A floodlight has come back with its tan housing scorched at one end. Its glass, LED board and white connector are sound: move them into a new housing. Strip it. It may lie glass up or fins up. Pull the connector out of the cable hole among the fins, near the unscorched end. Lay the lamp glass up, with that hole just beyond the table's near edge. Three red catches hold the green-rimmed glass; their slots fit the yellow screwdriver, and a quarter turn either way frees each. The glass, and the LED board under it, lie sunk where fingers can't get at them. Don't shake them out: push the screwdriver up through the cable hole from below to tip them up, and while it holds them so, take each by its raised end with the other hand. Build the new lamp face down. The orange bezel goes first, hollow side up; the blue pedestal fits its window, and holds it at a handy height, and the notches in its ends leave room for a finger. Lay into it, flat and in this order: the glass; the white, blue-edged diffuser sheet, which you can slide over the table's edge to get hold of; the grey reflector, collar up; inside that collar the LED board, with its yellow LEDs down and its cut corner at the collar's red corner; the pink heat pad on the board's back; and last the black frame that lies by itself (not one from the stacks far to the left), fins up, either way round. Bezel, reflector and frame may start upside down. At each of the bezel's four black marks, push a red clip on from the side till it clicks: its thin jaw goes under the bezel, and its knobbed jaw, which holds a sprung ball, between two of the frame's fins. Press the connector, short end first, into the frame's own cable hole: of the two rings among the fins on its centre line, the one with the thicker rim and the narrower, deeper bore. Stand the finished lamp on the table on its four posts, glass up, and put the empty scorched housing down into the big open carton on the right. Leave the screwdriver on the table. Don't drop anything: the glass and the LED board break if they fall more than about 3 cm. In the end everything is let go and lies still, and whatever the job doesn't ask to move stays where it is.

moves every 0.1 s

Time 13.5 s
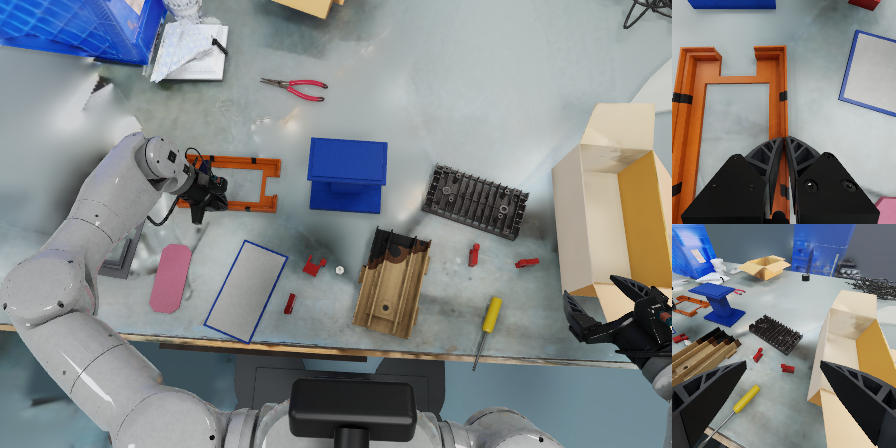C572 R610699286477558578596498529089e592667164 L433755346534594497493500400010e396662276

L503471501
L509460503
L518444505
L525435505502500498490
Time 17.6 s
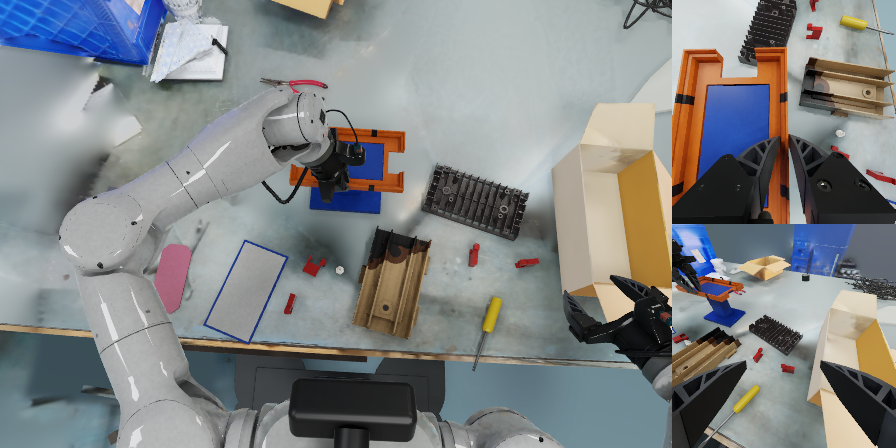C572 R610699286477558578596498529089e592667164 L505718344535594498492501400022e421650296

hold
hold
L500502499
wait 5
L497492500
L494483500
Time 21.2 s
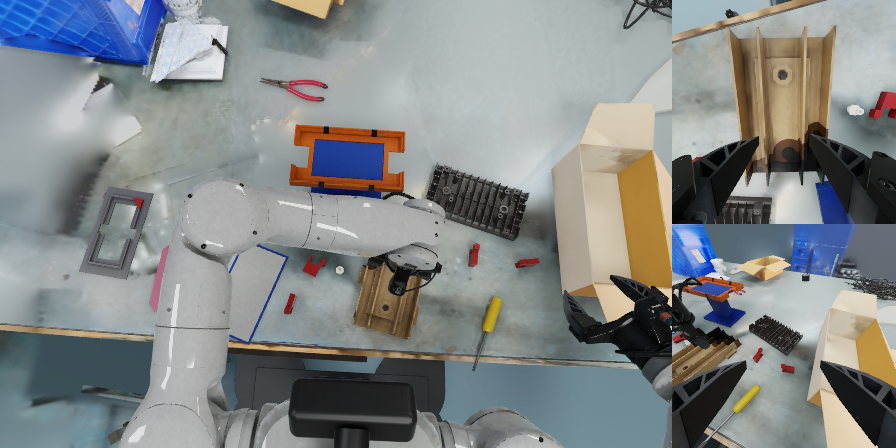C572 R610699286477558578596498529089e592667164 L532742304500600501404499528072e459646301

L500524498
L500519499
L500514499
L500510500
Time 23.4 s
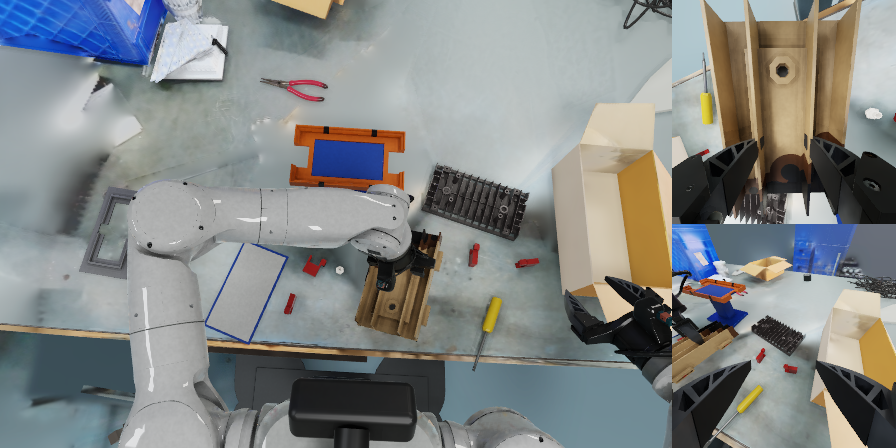C572 R609699285476558578596500530078e592667164 L533735302524597491408526529059e441649301

R485496498498496515482 L503462496490500468490
R480495497497495520500 L502462497490500467490
R475493496496494526500 L502461497490500467490e448533474
R471493495495493530500 L502461496490500467490e458537472
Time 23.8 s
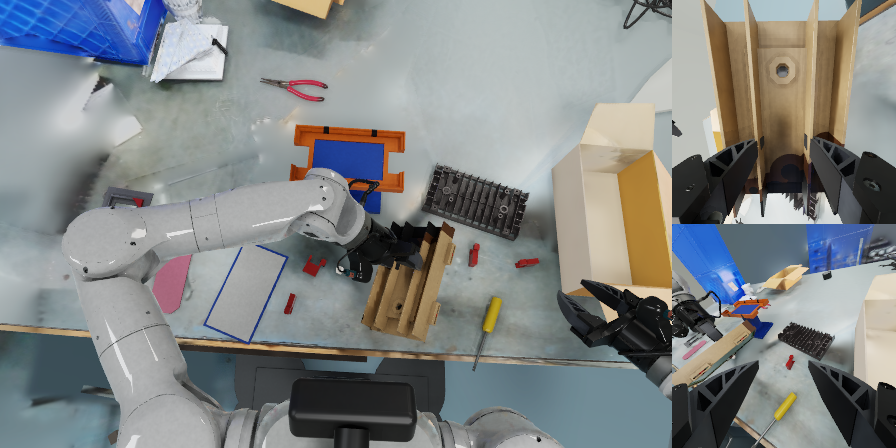C572 R601696284454550574589528536060e596667167 L535719300564574477430568524059e417658294

R470493496495493531500 L503462495489500467490
R469493496495493531500 L503462494489501467490
R469493495494492531500 L503462496489500467490
R468492495494492532500 L503462496489500467490
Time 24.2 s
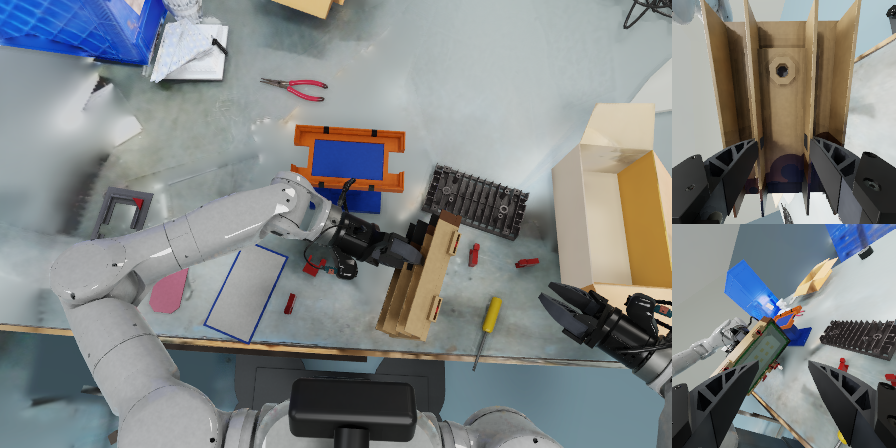C572 R588693282429527565563566542060e600668171 L537703297589532466470595512059e407671285

R468492495495492532500 L502462495489501467490
R468493494495492532500e512495511 L503462495488502466490
R468493494494492532500e513494513 L504461495488502466490e517543488
R468495494493492532500 L504461494488502467490
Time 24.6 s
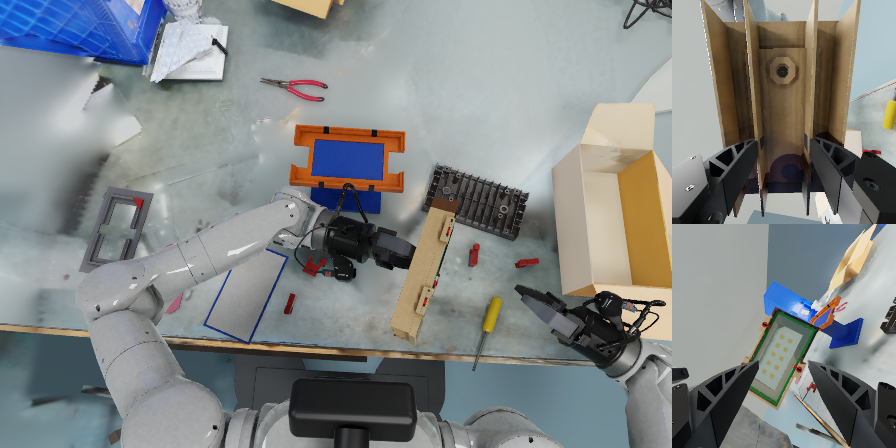C572 R574688281417493555521588543060e605668175 L537688295591484463516599496059e410686279

R468494494494492532500 L504460494489501467490
R467493494494492532500 L504461495489501467490
R467492494495491532500 L503465496490502470490
R468492494495491531500 L503469496492502474490
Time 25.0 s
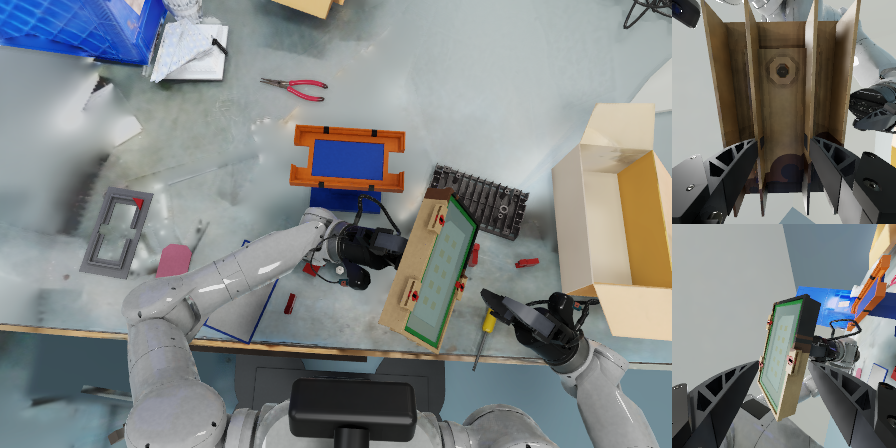C572 R562685279423458548475589537060e609672181 L538674293574441467556581480059e421701275

R472493495495493527500 L502477498494501481490e523508505
R476494495496494523500 L502482499496500487490e515500508
R482495496497495517500e491525503 L501490499499501494490
R487496498498496512500e488524497 L500493500
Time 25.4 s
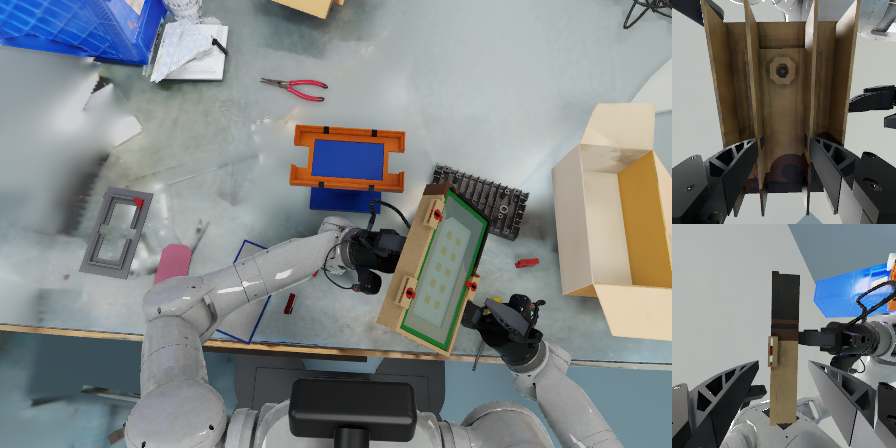C572 R552682278437436544443577529060e609680187 L539668292561426471570567475059e428703276

R495498499500499506500 L500496501
R498499500 L500495500e499495505
L500495500e499495505
L499495501
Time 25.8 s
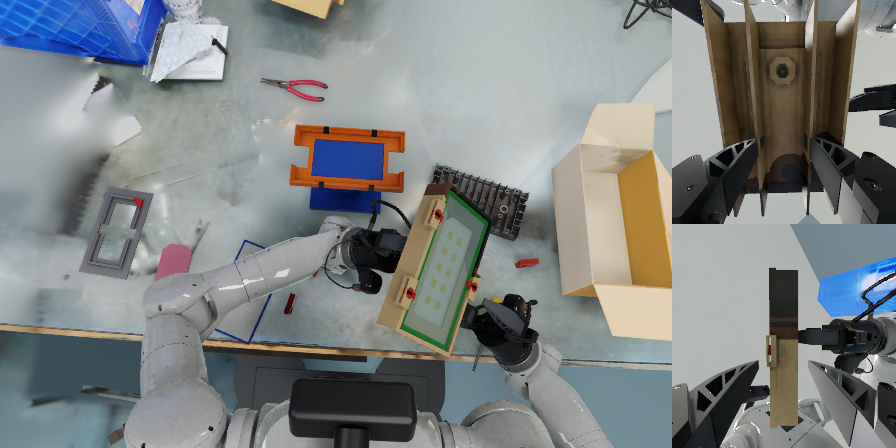C572 R551682277439434544440575529060e607683186 L539668292561426471570567475059e429703277

L499497501
L500497501
L500498500
hold
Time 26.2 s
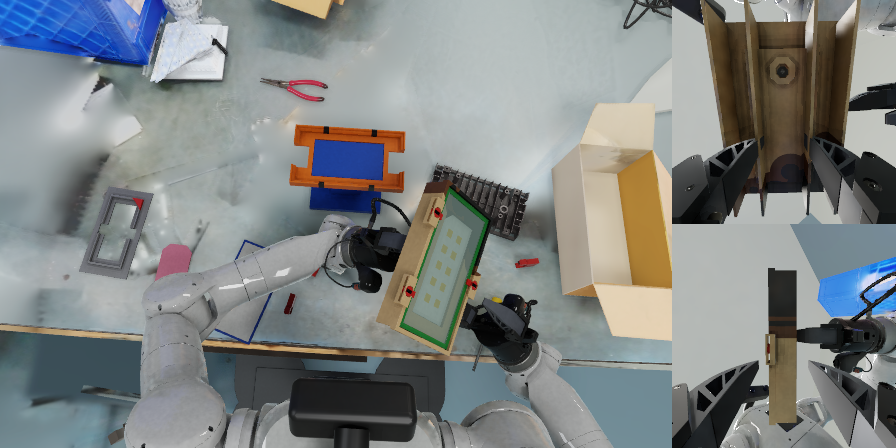C572 R551682278439434543440575529060e607683186 L539667293560426471570567475059e429702278

hold
hold
hold
R497495502
R493490504
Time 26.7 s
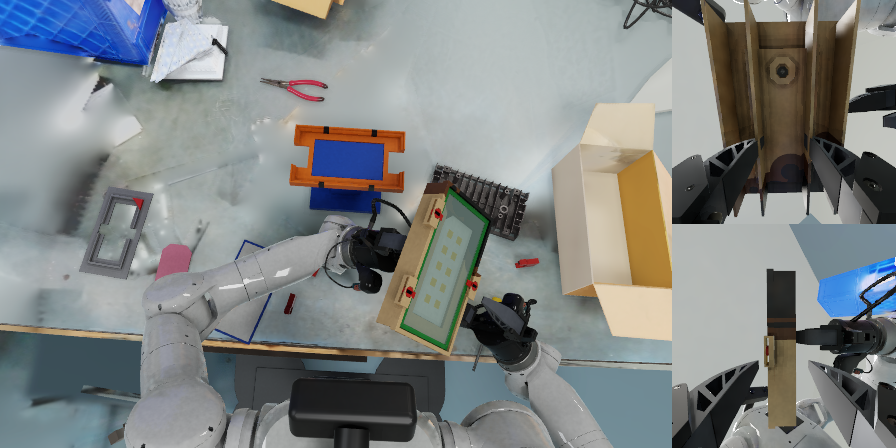C572 R550681278439434544440575528060e607683186 L539667292560426471570567475059e429702278

R491487504
R491488505e497503497
R493491504e497504498
R496492503
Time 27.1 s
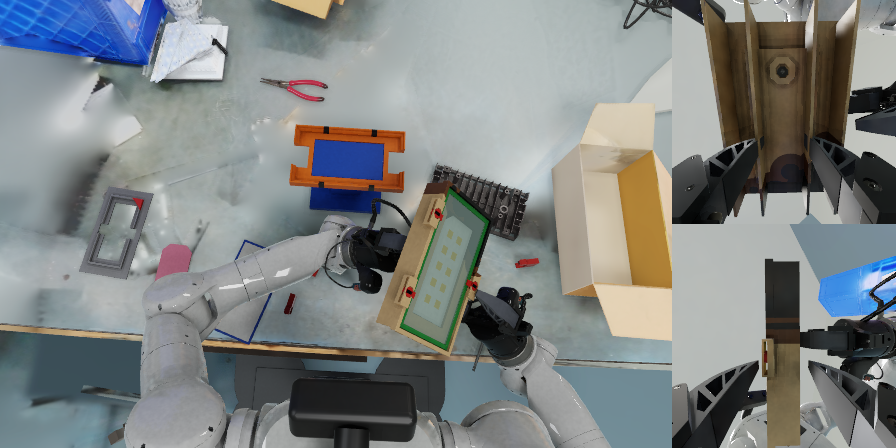C572 R547677280439434544440575528060e606684186 L539667292560426471570567475059e429702278

R496494503
R496494503
R497496501500500500460
R499498500500500500460
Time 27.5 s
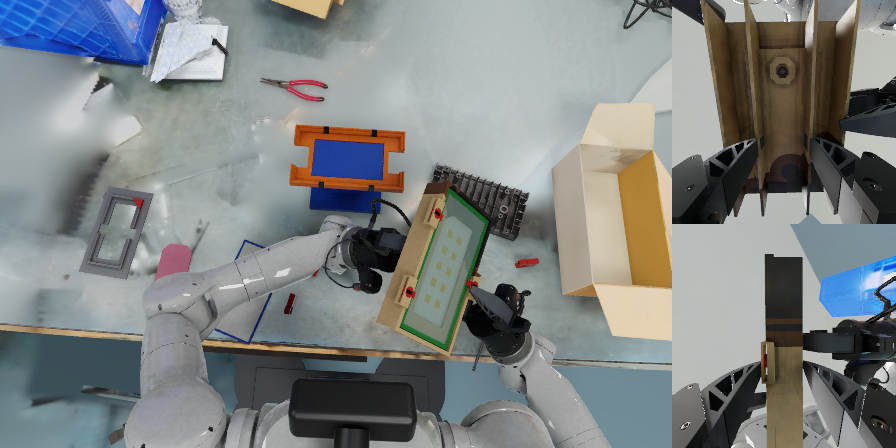C572 R546676281439434544440575529046e606684186 L539667292560426471570567475059e429702278

R500500500500500500460
R500500500500500500460
R500500500500500500460
R500500500500500500460
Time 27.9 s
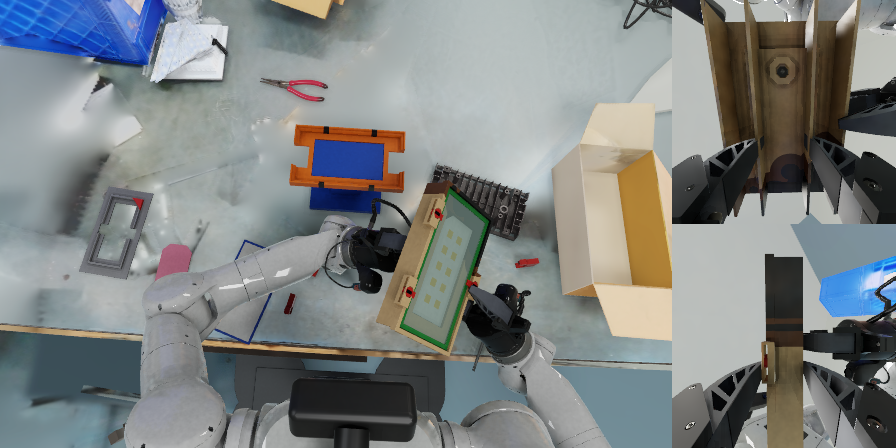C572 R546676281439434544440575529044e606684186 L539667292560426471570567475059e429702278

hold
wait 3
L500500500500500500514
L500500500500500500514
L500500500500500500512
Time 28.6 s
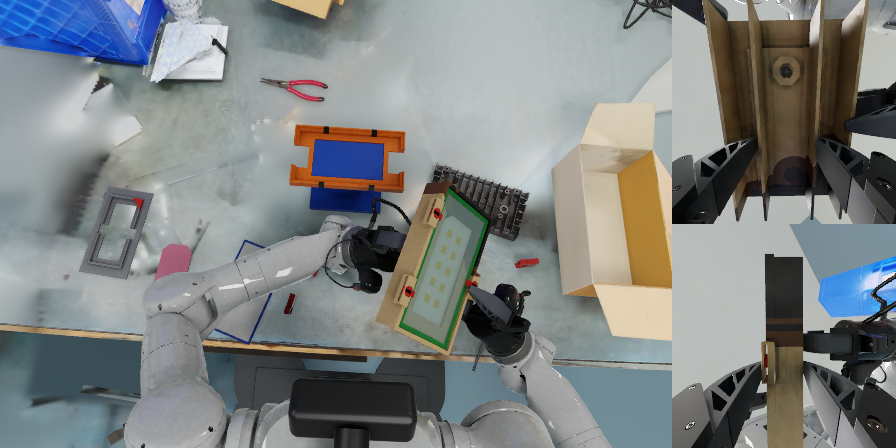C572 R546676281439434544440575528044e607684186 L538666292559425471571566474070e429702278

L501503500
L501503500
L501502500
hold
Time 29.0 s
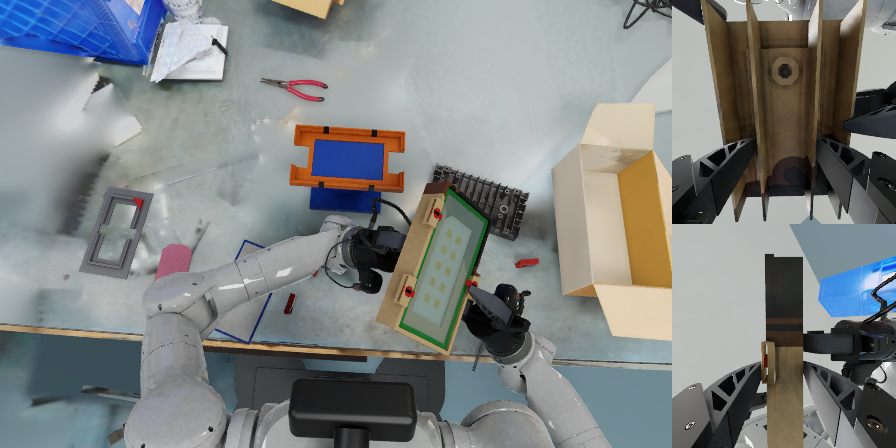C572 R546676281439434544440575528044e607684186 L539667292560425471570566475072e429702278

L496506502
L491511504
L486518507
L484522508
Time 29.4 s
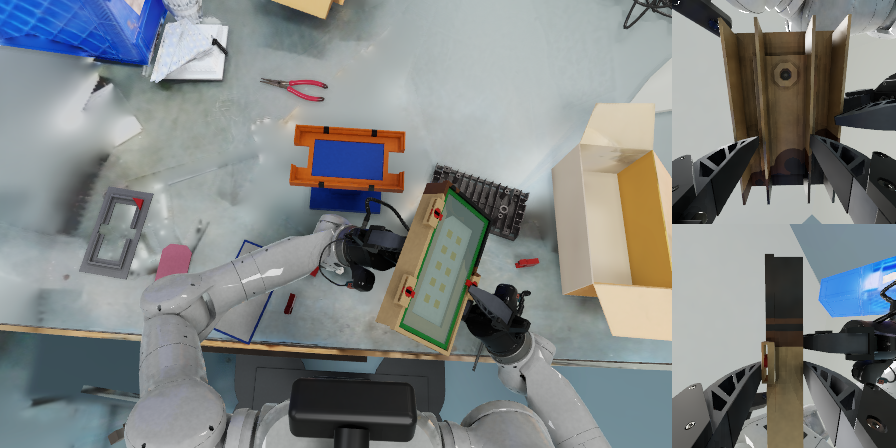C572 R546676281439434544440575528044e607684186 L536670294559425470571566475072e428702277

L486520507e494496501
L489516506e494495502
L494509503
L498504502
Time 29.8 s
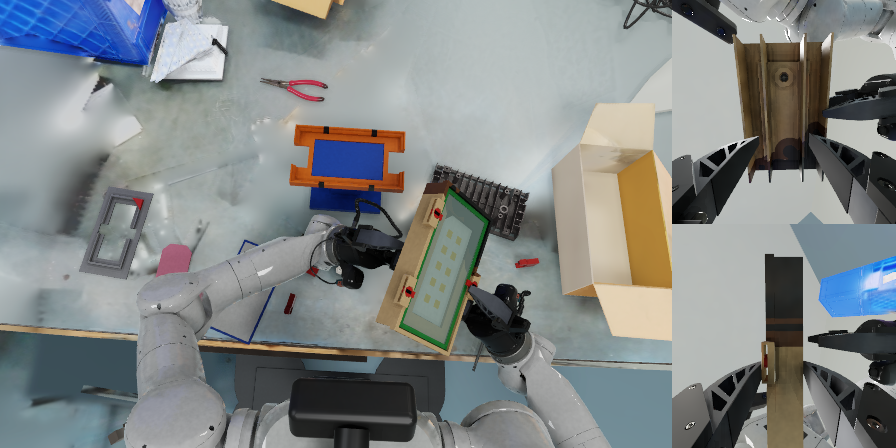C572 R546676281439434544440575528044e607684186 L531676296560425471571566475072e426702277

hold
hold
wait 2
R508503496501504497490
R517506492503507495490
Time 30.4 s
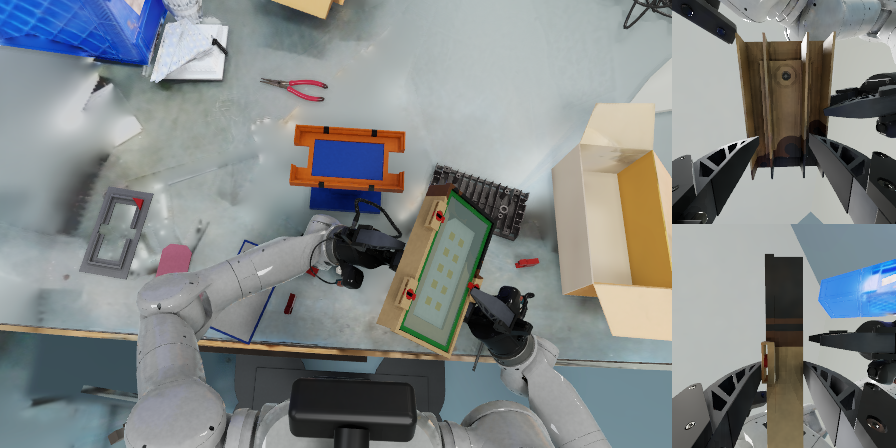C572 R547676280438435544442576530044e606684185 L531676296560425471570566475072e426702278

R531512486504511491490
R540518483504515487490
R538525484501516481490e477483464
R533530486498515478490e475483466
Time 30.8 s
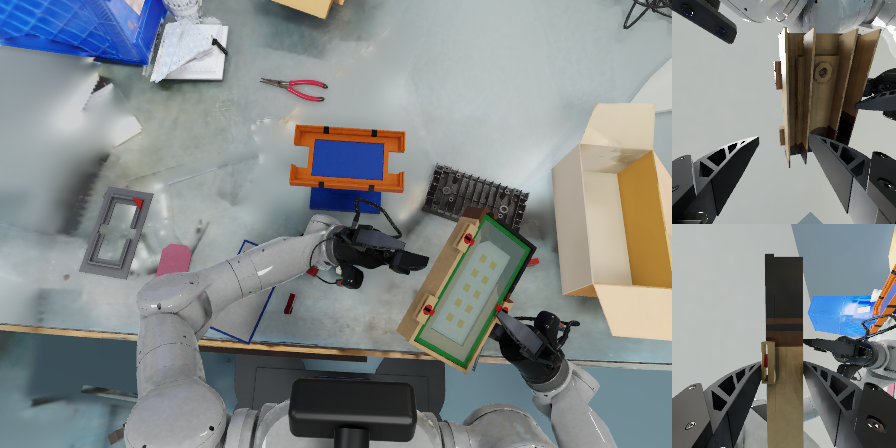C572 R559682273435444552462583542044e600677174 L531676296560425471570566475072e426702278

R522536490494514477490
R512540492491513477490
R499546492488512480490
R490548492488511484490
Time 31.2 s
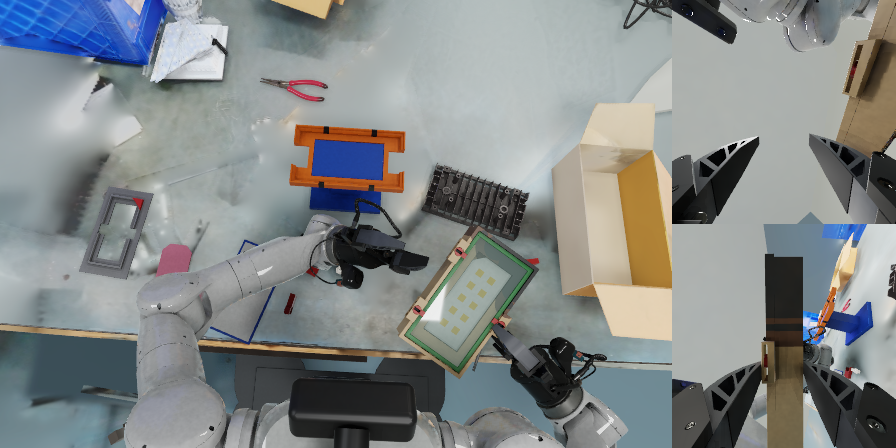C572 R563702269433477571502595532044e590670164 L531676296560425471570566475072e426702278

R482548492488510491490
R477546493489509496490
R472545492490508500490
R470543492491508502490
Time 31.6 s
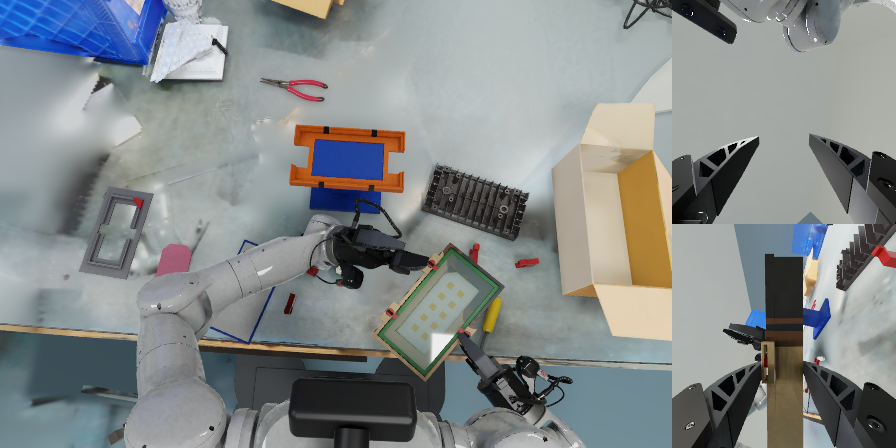C572 R553721266441493581511598516044e582670160 L531676296560425471570566475072e426702278

R470543493492508505490
R469543493492508506490
R468543492492507507490
R467542491493507508490e469525498
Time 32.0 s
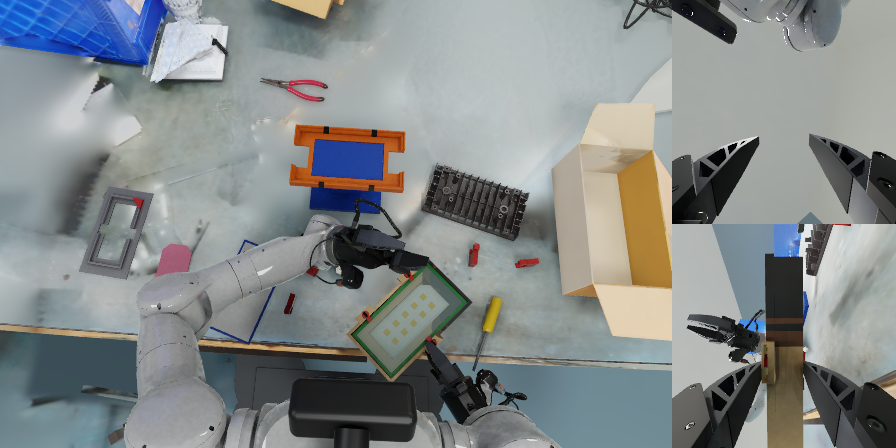C572 R541738263450498587504600505044e573678158 L531676296560425471570566475072e426702278

R473537487494506506490e472519498
R480531482496505505490
R489521480498503503490
R494515480
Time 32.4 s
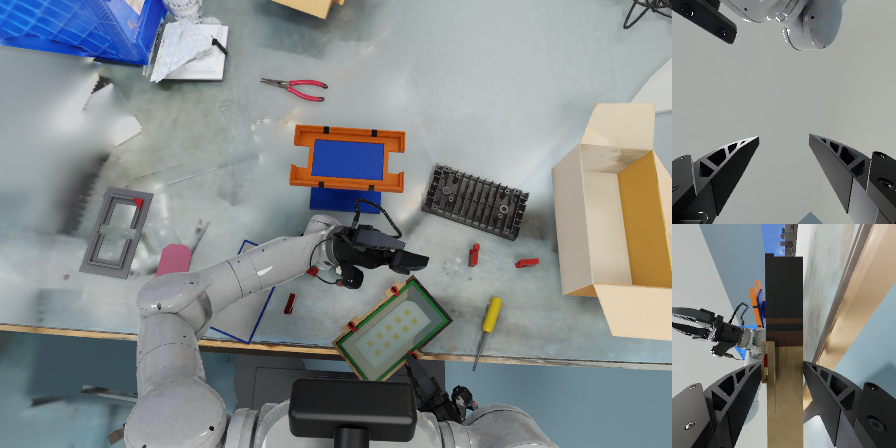C572 R534748257455499589499600501044e566682158 L531676296560425471570566475072e426702278

R498507488
R498504494
R499500499
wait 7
R500504499
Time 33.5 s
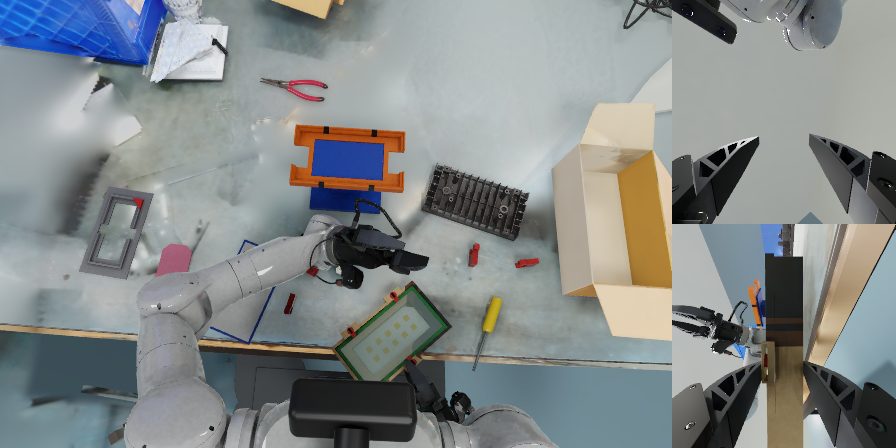C572 R534750255455499589499600500044e566682158 L531676296560425471570566475072e426702278

R500507498
R499508500
R499507501
R500504501501499500516
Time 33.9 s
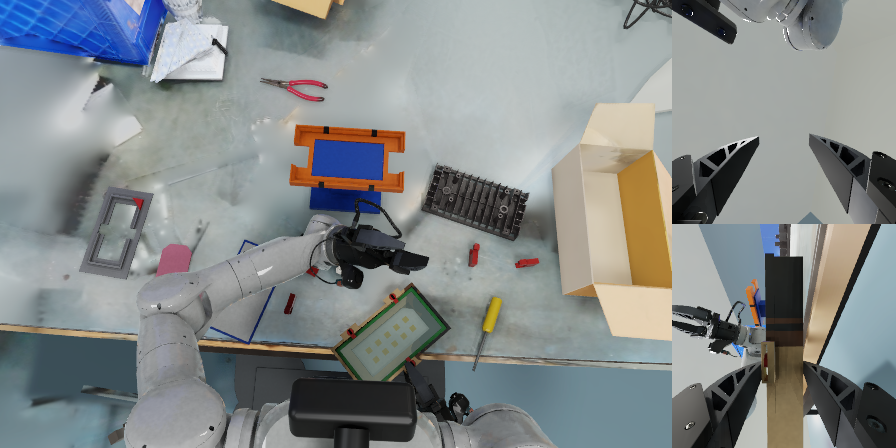C572 R534752254455499590498600500044e565684159 L531676296560425471570566475072e426702278

R500503500500499500516
R500502500499500499514
R500503500
R500503499
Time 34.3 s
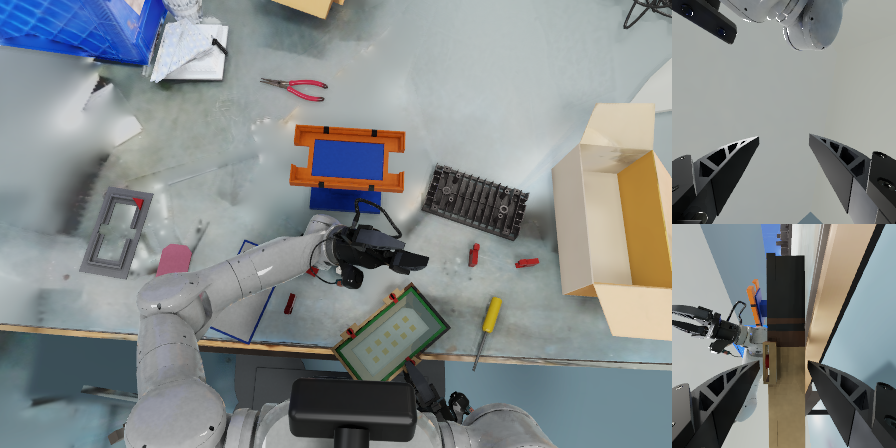C572 R534752255455498589498600501058e565684159 L531676296560425471570566475072e426702278

R501503499
R500503499
R500502499
hold
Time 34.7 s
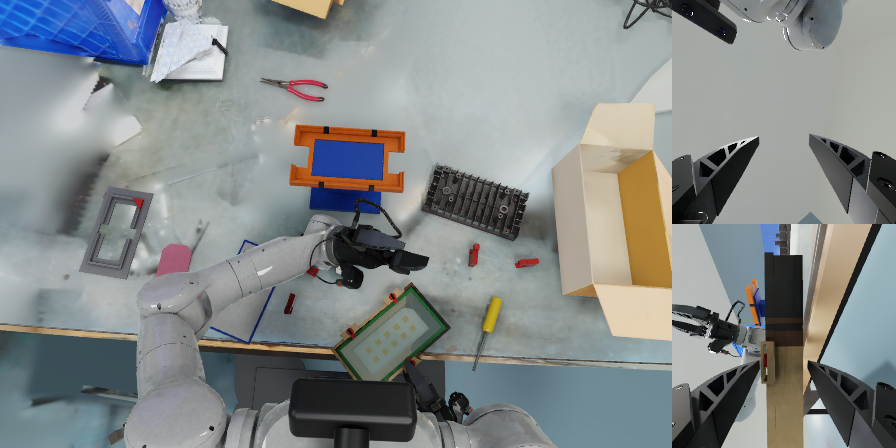C572 R534752255455499589499600501058e565684159 L531676296560425471570566475072e426702278

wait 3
R505500492
R509500485
R515499479499499500475
R518496479498499499475
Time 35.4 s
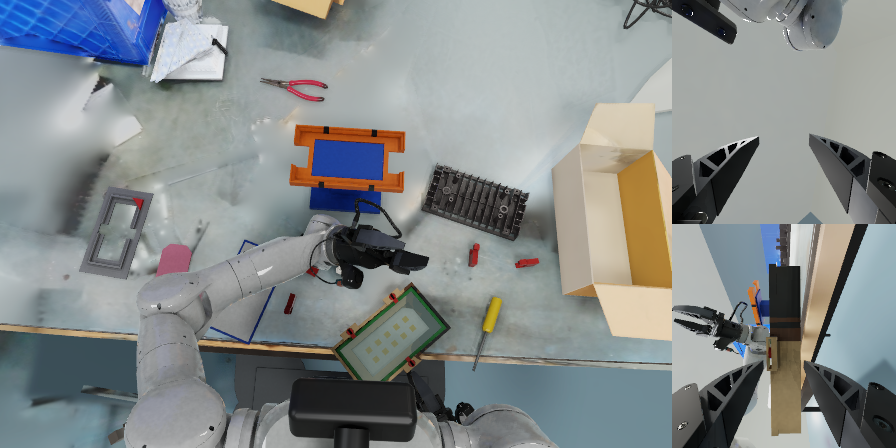C572 R537752248455500589499600500042e568680158 L531676296560425471570566475072e426702278

R526484490495497497485
R530472502492496495500
R539459512489493492500
R545452514486491490500
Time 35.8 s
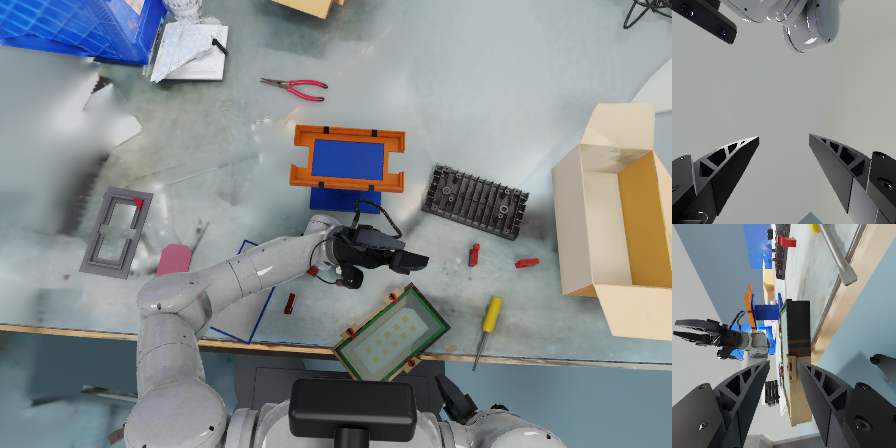C572 R552741248450517585507598484034e576662156 L531676296560425471570566475072e426702278

R549449518484489486500
R550451520481487484500
R548460523479485481500
R546469526478484477500e528453529
